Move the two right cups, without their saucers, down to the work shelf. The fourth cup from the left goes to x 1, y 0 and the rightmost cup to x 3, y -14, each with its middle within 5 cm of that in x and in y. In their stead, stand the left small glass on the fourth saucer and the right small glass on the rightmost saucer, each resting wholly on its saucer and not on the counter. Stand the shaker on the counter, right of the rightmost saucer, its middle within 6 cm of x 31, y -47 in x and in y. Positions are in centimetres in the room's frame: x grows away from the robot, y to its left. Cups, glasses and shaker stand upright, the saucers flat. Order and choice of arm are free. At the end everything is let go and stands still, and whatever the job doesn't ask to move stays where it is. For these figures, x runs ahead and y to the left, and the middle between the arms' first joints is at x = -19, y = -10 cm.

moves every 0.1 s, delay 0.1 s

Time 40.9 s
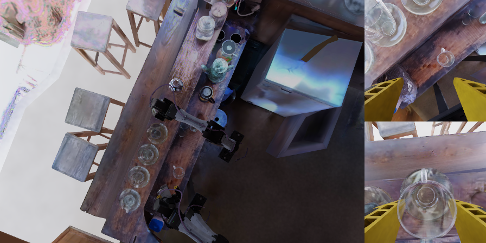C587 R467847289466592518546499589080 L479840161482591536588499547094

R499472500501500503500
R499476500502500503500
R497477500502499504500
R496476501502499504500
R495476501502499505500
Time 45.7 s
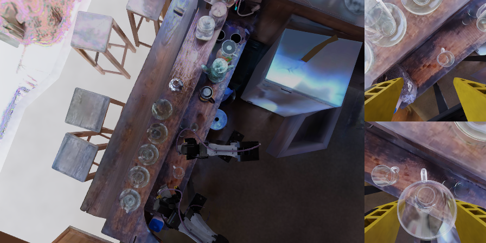C587 R506859223458591495491501600080 L479840161482591536588499547094

R504543480502498499500
R503544485502499500500
R501540489
R499531494501501502500
R498526497
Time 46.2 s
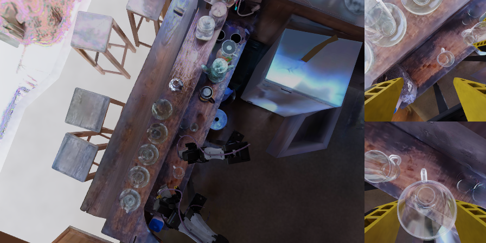C587 R509875215461592493486501599080 L479840161482591536588499547094

R498523498
R500524498502500501500
R504522499
R505519500
R505517501
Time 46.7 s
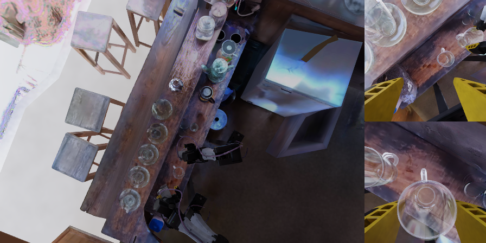C587 R507881214458590493486502599080 L479840161482591536588499547094

R506518501
R508518501502500498500
R509518502502500497500
R509518502502500497500
R509516502502500497500
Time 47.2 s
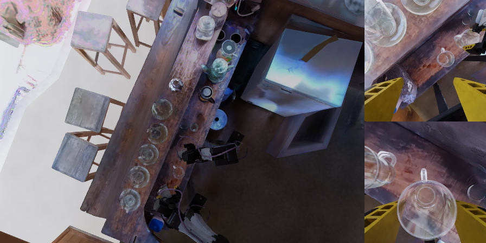C587 R506884213456590492486502599080 L479840161482591536588499547094

R509513502502500497500
R510511502502500497500
R510511502502500497500
R511511502502500496500
R511511502503500496500
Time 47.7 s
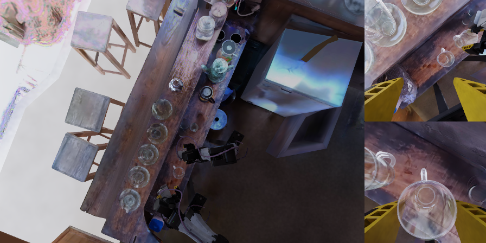C587 R505885213456589492486502599080 L479840161482591536588499547094

R511510502503500496500
R507506502502500497500
R503503502
hold
hold
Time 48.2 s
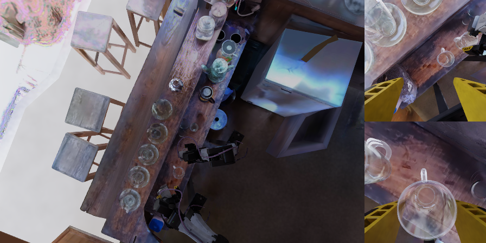C587 R508888214459591494485500599080 L479840161482591536588499547094

hold
hold
hold
R500500500500501500515
R500500500500501500515
R500500500500500500511
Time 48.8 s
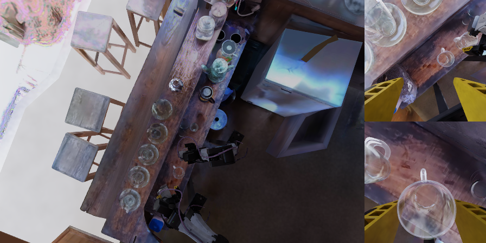C587 R508888214459591494486500599089 L479840161482591536588499547094

hold
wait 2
R505490500
R509480501
R515469506500500501500
R520464510
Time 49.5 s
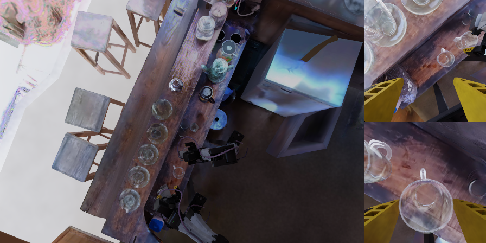C587 R509885214458590494486500599094 L479840161482591536588499547094

R525475522500501502500
R529487532500501501500
R530497539499501502500
R525498537499499504500
R518495534498497507500
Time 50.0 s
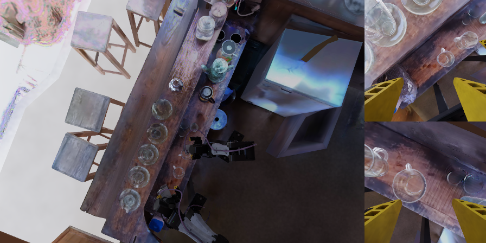C587 R516876226452588498494499600094 L479840161482591536588499547094

R512492531498495510500
R510490530499494512500
R510490529499493513500
R509490528499492513496
R508490527499492513500
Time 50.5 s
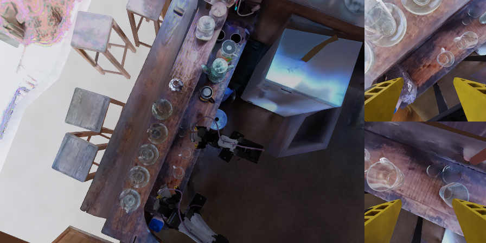C587 R524874244445583501501500600093 L479840161482591536588499547094

R504491513499490511500
R503493509499490510500
R502494507499490509500
R503494511499493508500
R500492511500494508500
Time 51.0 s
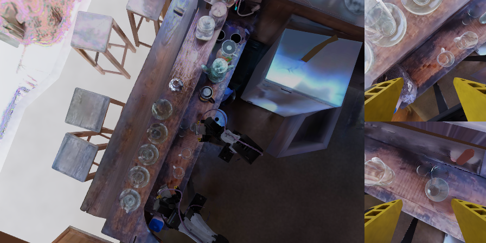C587 R527873253438579499500500600091 L479840161482591536588499547094

R498491508500494508500
R499493505499494507500
R499494503498495506500
R499494503498495506500
R499494503498496505500
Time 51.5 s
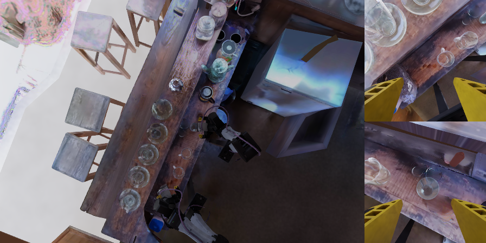C587 R529872259434575500498499600091 L479840161482591536588499547094

R500494503498496505500
R499495501498496505500
R498495498497497504500
R498496495497497504500
R497495495498497503500
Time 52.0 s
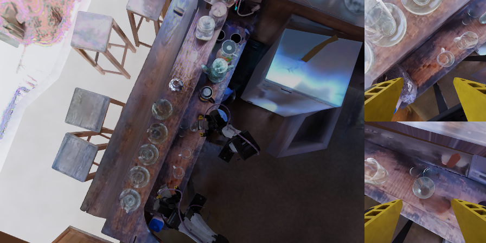C587 R530872261432573499498499600091 L479840161482591536588499547094

R497496496498497503500
R497496496498497503500
R498496497498498503500
R499497498
hold
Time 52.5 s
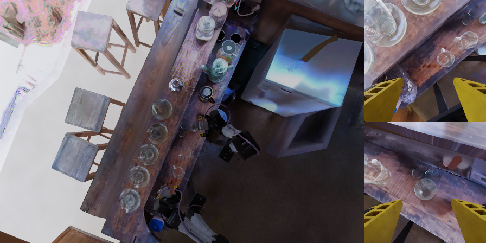C587 R529871261430572497495500600091 L479840161482591536588499547094

hold
hold
hold
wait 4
R493507501
R487514500
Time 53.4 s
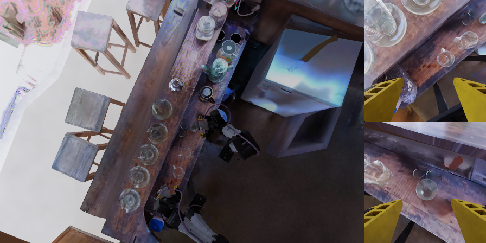C587 R529871260430571496495501600091 L479840161482591536588499547094

R485525499
R485531501
R487527505503503500500
R487520506505503501500
R487512508506502502500
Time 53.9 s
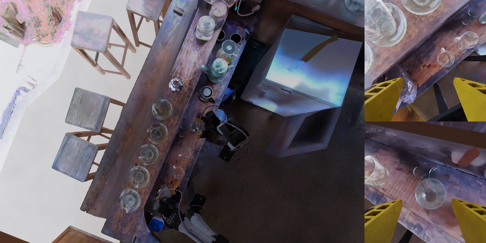C587 R525881258431572492493505600091 L479840161482591536588499547094

R488510507505502501500
R491510506504502501500
R492511504503502500500
R495511502502502499500
R495509501
